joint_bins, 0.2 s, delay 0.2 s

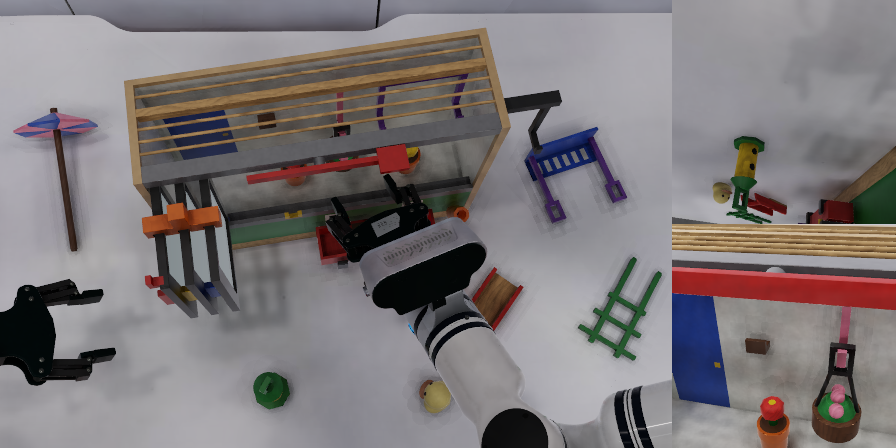R joints 51 101 1 91 -26 -65 -63, 412 -28 123, 79 35 -50, 40 -92 1, 53. L joints -40 -73 35 -42 129 83 153, 281 240 142, 21 -84 -50, 95 30 -10, 54. Camera 156 4 868, 30 0 -96, -1 -100 0

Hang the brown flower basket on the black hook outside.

134 129 133 120 134 136 128 250 128 128 128 128 128 128 128 253
